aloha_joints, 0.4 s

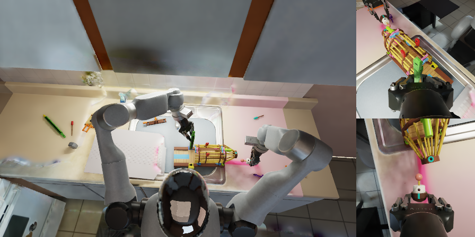R joints -98 -67 17 110 68 -3 -39, 344 -394 74, -8 -3 -100, 98 -16 -7, 44. L joints 126 75 -74 -81 -69 -7 65, 422 -45 154, -31 -39 -87, -77 64 -1, 19. Camera -95 11 1228, 52 3 -85, 6 -100 1
[2.192, 1.303, -1.283, -1.419, -1.211, -0.125, 1.135, 0.19, -1.711, -1.173, 0.295, 1.919, 1.188, -0.055, -0.685, 0.43]

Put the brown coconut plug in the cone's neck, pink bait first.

[2.192, 1.303, -1.283, -1.419, -1.211, -0.125, 1.135, 0.00, -1.742, -1.184, 0.339, 1.883, 1.124, 0.013, -0.664, 0.00]
